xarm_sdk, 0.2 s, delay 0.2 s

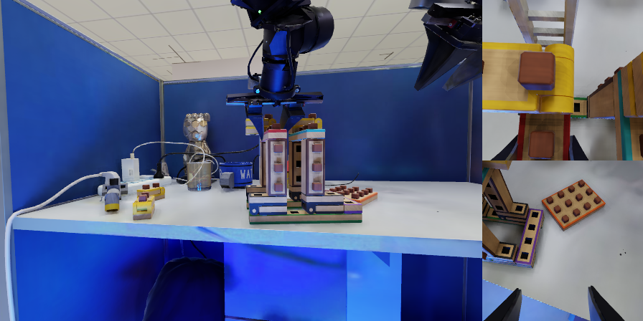R 251 -289 213, 76 13 -64, 18 -98 1, 45. L 388 -79 156, 63 3 -78, 7 -100 2, 31. Camera -54 -23 124, 100 1 -4, 1 -100 -1
right.set_servo_cartesian([250.8, -288.6, 212.8, 179.3, -50.1, 11.0])
right.set_gripper_position(434)
left.set_servo_cartesian([388.1, -78.9, 155.8, 178.7, -39.0, 4.6])
left.set_gripper_position(304)

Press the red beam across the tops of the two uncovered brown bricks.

right.set_servo_cartesian([251.5, -288.1, 213.2, 179.5, -50.3, 11.0])
right.set_gripper_position(436)
left.set_servo_cartesian([386.1, -79.7, 152.0, 178.2, -37.5, 4.4])
left.set_gripper_position(199)
